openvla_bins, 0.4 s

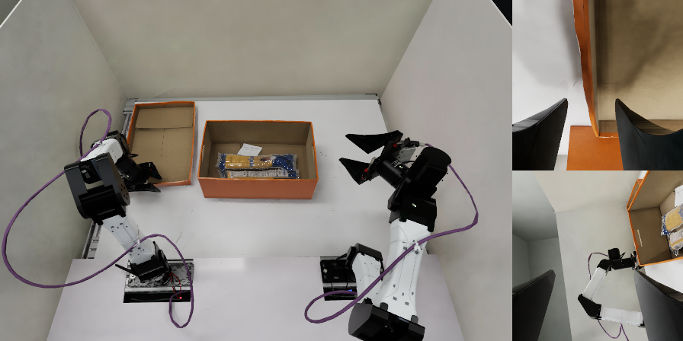R 243 -57 725, -51 -65 56, 3 64 77, 84. L -366 51 1019, 15 50 85, -5 -86 51, 50. Camera 933, 0 -51 -86

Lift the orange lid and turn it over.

128 128 128 128 128 128 253 125 128 127 129 126 126 31
